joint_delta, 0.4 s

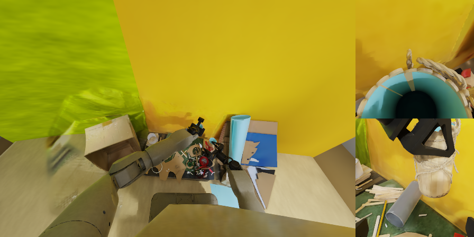R joints 18 -10 -2 87 -5 9 39, 482 -184 247, 77 60 -21, 61 -79 -6, 89. L joints 34 16 -67 -73 53 28 -21, 631 -118 259, 60 -39 -70, -54 -84 1, 68. Torso joints -523. Base. Camera 157 61 1033, 60 0 -80, 1 -100 1

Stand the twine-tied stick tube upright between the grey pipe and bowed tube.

R526499493557551392438501 L500445496620461439542494 B500500500
